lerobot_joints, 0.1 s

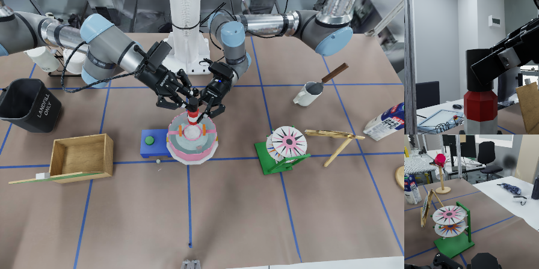R joints 38 -54 97 -32 102 23, 528 11 330, 42 76 -49, 87 -49 -2, 28. L joints -21 -129 -102 19 55 -197, 525 19 251, 78 -63 -3, -63 -78 -2, 36. Camera 852 -1 823, -41 6 -91, 6 100 4
{"right_j1.pos": 37.5, "right_j2.pos": -54.5, "right_j3.pos": 97.1, "right_j4.pos": -31.8, "right_j5.pos": 101.6, "right_j6.pos": 22.8, "right_grip.pos": 32, "left_j1.pos": -21.2, "left_j2.pos": -128.7, "left_j3.pos": -102.2, "left_j4.pos": 18.7, "left_j5.pos": 54.7, "left_j6.pos": -197.1, "left_grip.pos": 42}

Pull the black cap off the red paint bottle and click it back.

{"right_j1.pos": 37.5, "right_j2.pos": -54.5, "right_j3.pos": 97.1, "right_j4.pos": -31.9, "right_j5.pos": 101.8, "right_j6.pos": 23.1, "right_grip.pos": 57, "left_j1.pos": -21.2, "left_j2.pos": -128.7, "left_j3.pos": -102.2, "left_j4.pos": 18.7, "left_j5.pos": 54.7, "left_j6.pos": -197.1, "left_grip.pos": 0}
